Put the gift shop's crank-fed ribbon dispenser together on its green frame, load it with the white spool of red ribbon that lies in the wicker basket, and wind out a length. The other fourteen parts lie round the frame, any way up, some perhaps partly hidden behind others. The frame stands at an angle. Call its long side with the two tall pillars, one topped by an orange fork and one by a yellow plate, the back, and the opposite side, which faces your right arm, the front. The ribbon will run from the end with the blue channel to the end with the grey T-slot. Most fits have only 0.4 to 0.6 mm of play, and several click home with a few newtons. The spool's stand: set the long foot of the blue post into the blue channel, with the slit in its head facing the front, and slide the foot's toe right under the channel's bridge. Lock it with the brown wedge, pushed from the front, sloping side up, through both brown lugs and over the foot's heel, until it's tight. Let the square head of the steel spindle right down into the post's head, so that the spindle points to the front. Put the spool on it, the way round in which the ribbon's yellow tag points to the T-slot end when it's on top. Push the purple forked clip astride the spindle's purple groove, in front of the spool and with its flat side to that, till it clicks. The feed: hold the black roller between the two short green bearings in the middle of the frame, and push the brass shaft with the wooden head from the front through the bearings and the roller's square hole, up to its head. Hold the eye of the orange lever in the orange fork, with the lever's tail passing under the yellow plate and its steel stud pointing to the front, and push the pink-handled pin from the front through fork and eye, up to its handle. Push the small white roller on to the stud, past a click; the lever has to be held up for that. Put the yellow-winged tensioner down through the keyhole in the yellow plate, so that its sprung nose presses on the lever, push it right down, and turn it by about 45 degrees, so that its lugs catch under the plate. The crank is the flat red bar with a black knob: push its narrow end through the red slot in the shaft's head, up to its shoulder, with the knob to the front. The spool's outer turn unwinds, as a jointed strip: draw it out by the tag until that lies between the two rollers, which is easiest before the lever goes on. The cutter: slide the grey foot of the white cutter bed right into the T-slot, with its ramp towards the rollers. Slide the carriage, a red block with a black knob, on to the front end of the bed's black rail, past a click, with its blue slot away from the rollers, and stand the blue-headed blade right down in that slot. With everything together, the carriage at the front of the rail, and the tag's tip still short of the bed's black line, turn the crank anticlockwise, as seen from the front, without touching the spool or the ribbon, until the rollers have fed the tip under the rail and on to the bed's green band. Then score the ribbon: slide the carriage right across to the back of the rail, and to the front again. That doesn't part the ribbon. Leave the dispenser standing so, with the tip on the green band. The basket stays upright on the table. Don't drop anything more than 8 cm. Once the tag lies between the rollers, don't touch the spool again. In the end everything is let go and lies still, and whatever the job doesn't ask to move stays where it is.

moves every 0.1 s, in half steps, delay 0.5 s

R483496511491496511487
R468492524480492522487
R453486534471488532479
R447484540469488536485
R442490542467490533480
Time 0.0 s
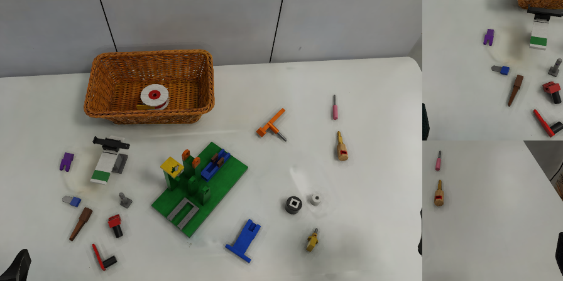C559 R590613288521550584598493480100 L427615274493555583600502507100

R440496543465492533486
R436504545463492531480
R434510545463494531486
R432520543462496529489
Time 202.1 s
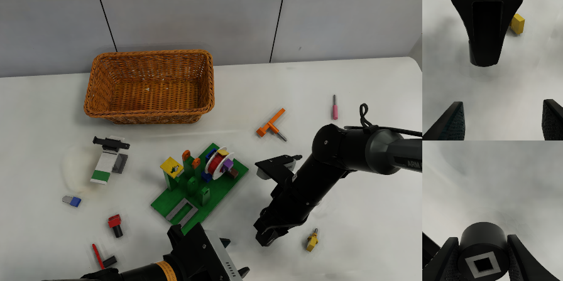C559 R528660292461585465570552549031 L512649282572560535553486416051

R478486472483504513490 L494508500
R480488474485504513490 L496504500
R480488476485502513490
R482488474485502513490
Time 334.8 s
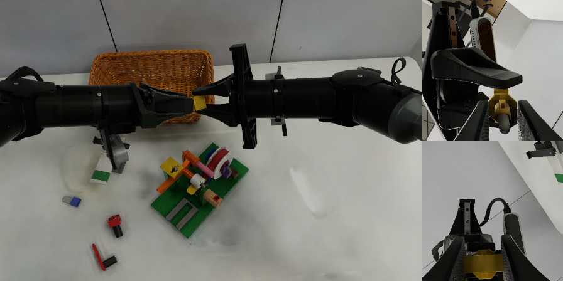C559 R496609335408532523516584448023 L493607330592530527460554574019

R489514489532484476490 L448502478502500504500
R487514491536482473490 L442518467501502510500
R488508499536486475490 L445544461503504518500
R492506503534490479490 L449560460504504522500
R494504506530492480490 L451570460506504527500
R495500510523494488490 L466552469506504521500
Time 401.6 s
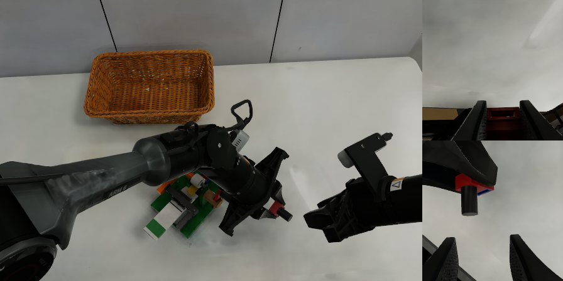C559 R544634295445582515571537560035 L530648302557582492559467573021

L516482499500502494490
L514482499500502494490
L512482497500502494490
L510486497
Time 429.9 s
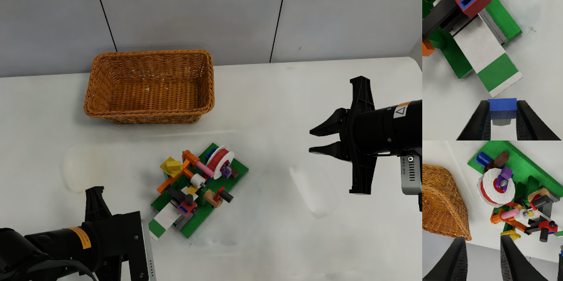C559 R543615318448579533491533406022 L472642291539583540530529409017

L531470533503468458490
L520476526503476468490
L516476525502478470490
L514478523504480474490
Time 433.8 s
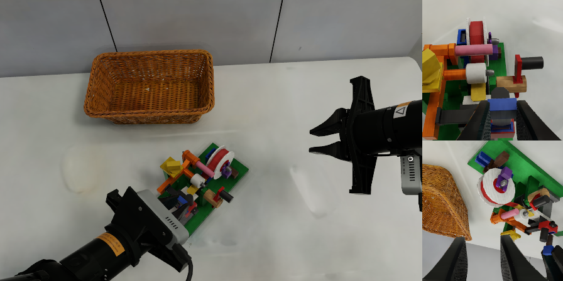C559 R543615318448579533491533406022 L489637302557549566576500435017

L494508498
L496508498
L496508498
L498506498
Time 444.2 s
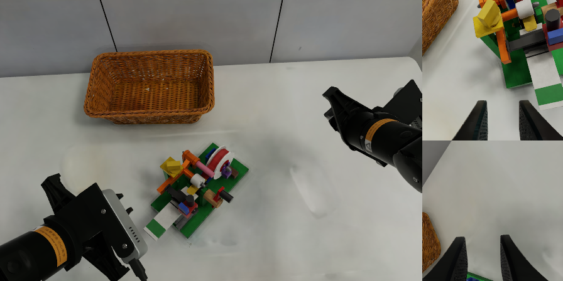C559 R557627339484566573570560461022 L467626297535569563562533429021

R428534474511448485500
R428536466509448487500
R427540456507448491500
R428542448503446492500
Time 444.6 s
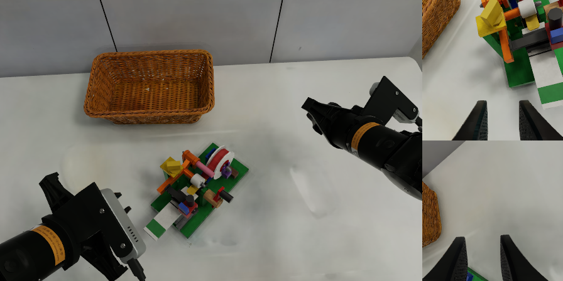C559 R550628341474560575582555485022 L466625297534569564562534430021

R431544440500446494500
R431544432498446494500
R436544423494448496500
R442544419492448497500
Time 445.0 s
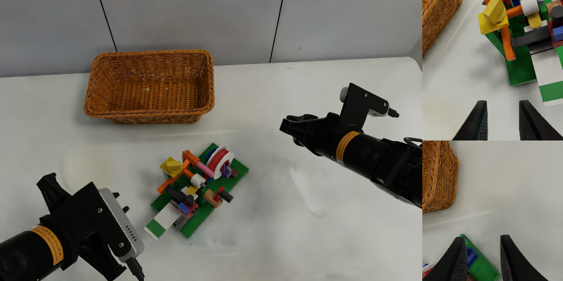C559 R539632338458557571587549512022 L466625297534569564563534430021

R461536439492464497500
R467534437492466499500
R471534435492468499500
R471534433490466499500
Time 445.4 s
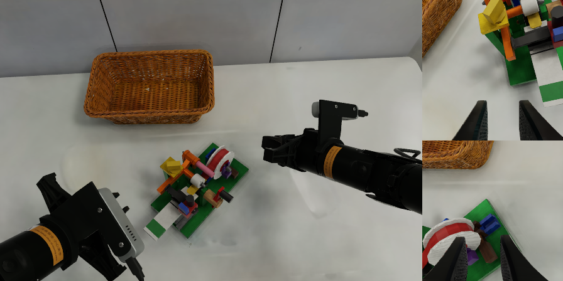C559 R528636330442557558581545537022 L466625297534569564563534430021

R480528450492476497500
R486524455492480497500
R489522457492482499500
R491524457490482499500
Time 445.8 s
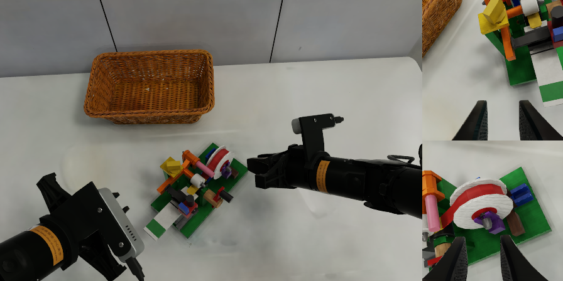C559 R521640321432559543572546552022 L466625297534569564563534430021

R491522457490484499500
R493520463492486499500
R495520465492488499500
R495520467492488499500
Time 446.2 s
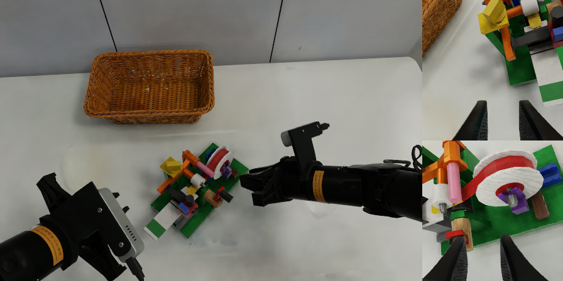C559 R518642315427560533565546560022 L466625297534569564563534430021

R495520467492488499500
R495518467492488499500
R498516474494492500500
R500516478494494500500
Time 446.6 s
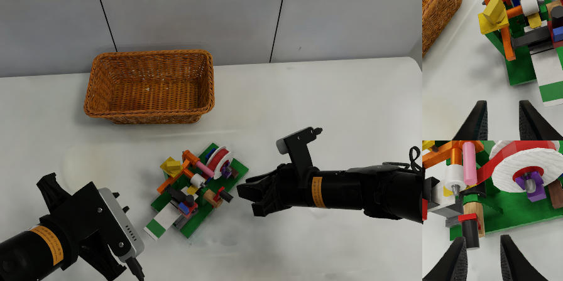C559 R517643311425560527561547564022 L466625297534569564563534430021

R499514482494496500500
R499512484494496500500
R501512484494496500500
R501512486494496500500
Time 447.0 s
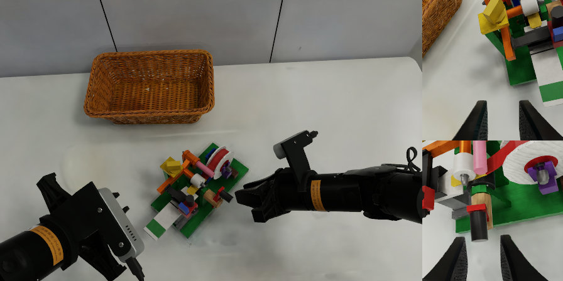C559 R516644308424561523558548566022 L466625297534569564563534430021

R501510488
R501508492
R500504496
hold
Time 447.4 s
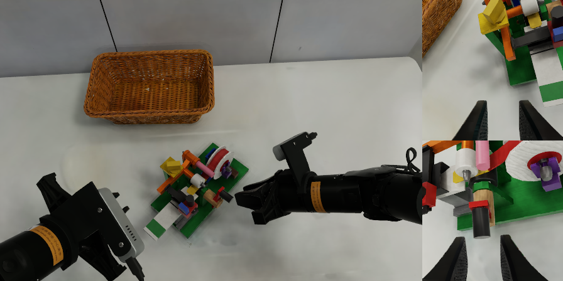C559 R516645307424561522557548567022 L466625297534569564563534430021

hold
hold
R490508503
R480514504
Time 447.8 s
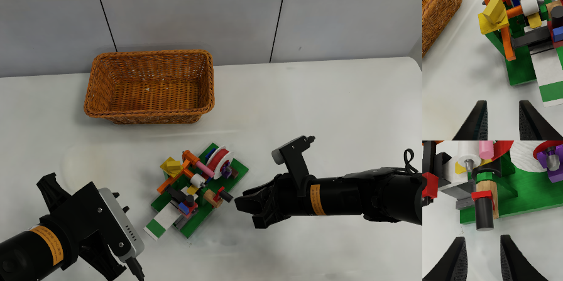C559 R516646306423561519556550566022 L466625297534569564563534430021

R475516508
R477512514
R485506517506504500500
R486502519506504500500
R486502519506504500500
R486506519506502498500
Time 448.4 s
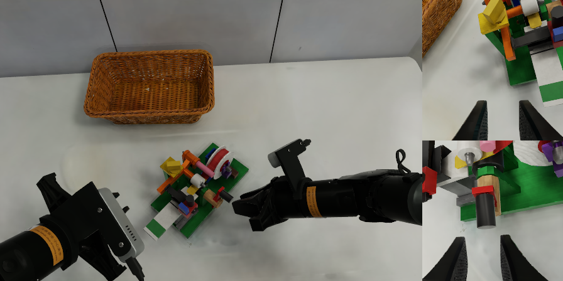C559 R514648304423562517555551566022 L466625297534569564563534430021

R484506521506502498500
R486502521506502500500
R490500519506502500500
R495496516506502500500
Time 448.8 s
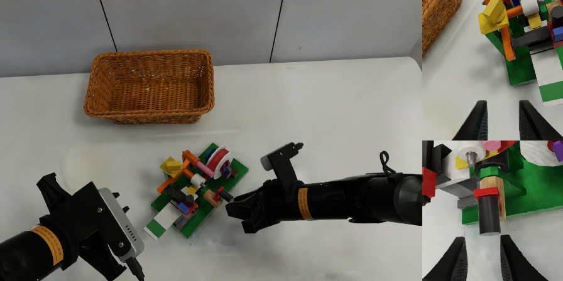C559 R512650304423561517555551566022 L466625297534569564563534430021

R495492514
R495492514
R495492514
R497494512
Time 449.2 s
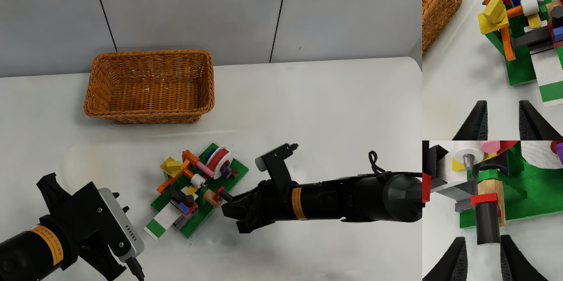C559 R510652305423562517555551566022 L466625297534569564563534430021

R497498508
R500500504
hold
hold
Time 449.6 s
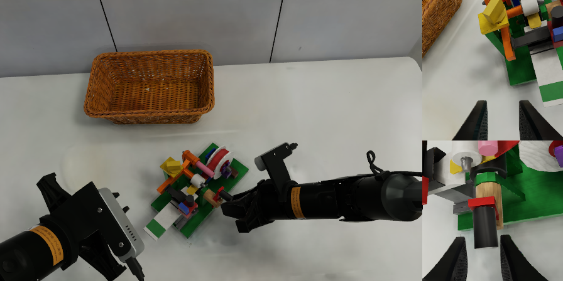C559 R510652306423561518555550566022 L466625297534569564563534430021

hold
R500500500498500500478
R500500500500500500478
R500500500498502500487
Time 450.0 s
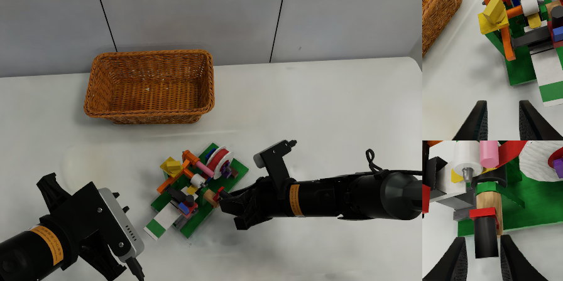C559 R509651307423561519555550567022 L466625297534569564563534430021

R500500500500500500488
R500500500500500500488
R495498492
R487496483
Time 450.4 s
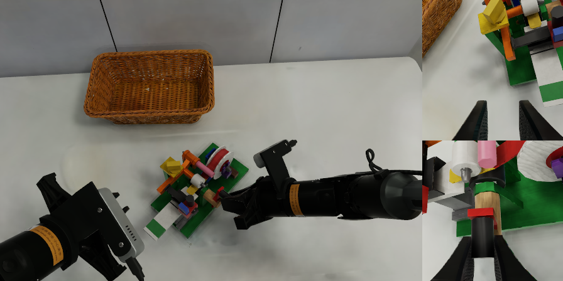C559 R509651307423561519556549567013 L466625297534569564563534430021

R484498479
R480498474
R480504470
R482510472
R488516479
R488520479
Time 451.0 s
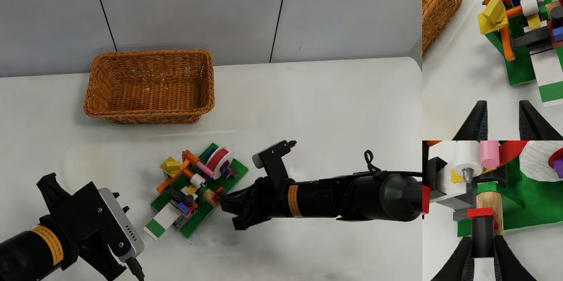C559 R508651307423561520556549566013 L466625297534569564563534430021

R491522483
R493526485
R495528490
R499530492
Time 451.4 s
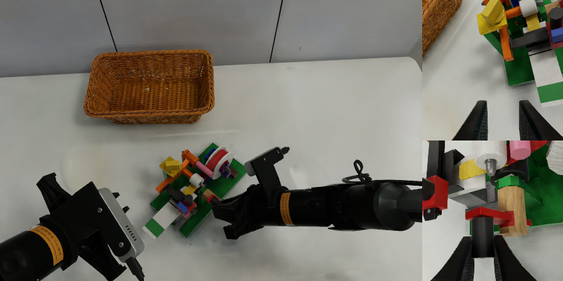C559 R505652303423561519556549567013 L466625297534569564563534430021

R502530498
R506528500500502502490
R510526505
R511524507
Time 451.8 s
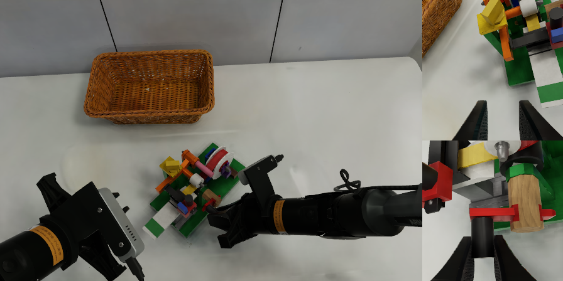C559 R503655300423561519556549567013 L466625297534569564563534430021

R515522511
R517522513
R519518518
R519512518
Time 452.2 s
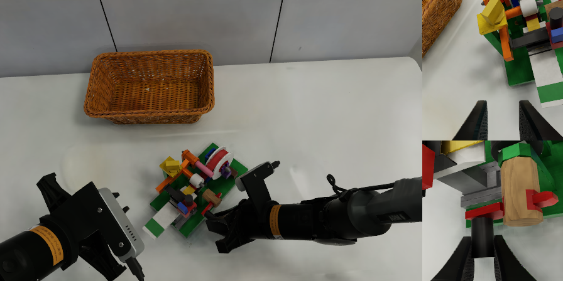C559 R502660300424562518556549567013 L466625297534569564563534430021

R521506518
R520504520
R518498520
R517494519
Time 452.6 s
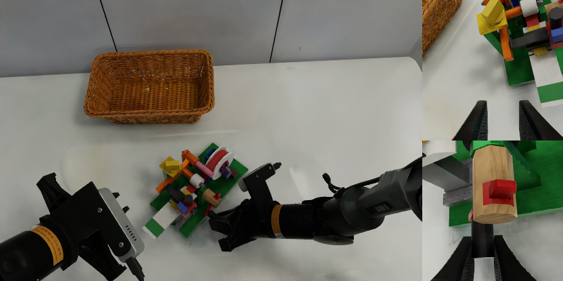C559 R504664302424562519556549566013 L466625297534569564563534430021

R517490517
R518488520
R519482518
R518478520
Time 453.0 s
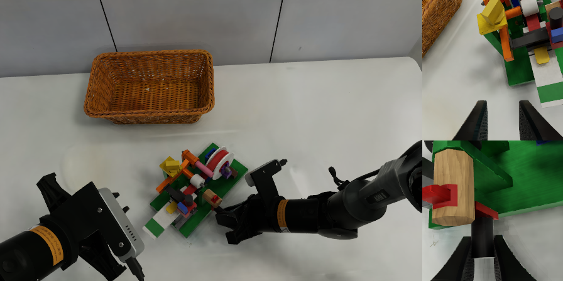C559 R507665305424562520557549566013 L466625297534569564563534430021

R515472515
R511470513
R509466509
R506466506
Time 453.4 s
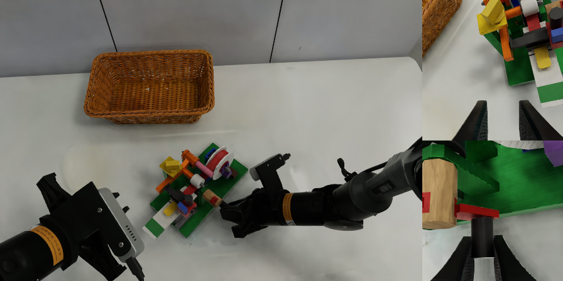C559 R509665308423561518556550566013 L466625297534569564563534430021

R502464500
R496464496
R493464491
R491466489
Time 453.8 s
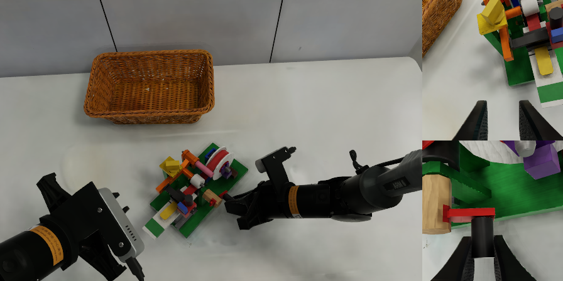C559 R511662310423562519556550565013 L466625297534569564563534430021

R493474489
R493482491
R494486494
R494488494
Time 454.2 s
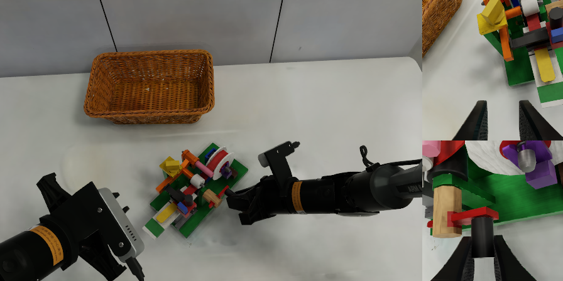C559 R512657311424562520557550565013 L466625297534569564563534430021

R494488494
R494488494504494502490
R496490496
R498494496
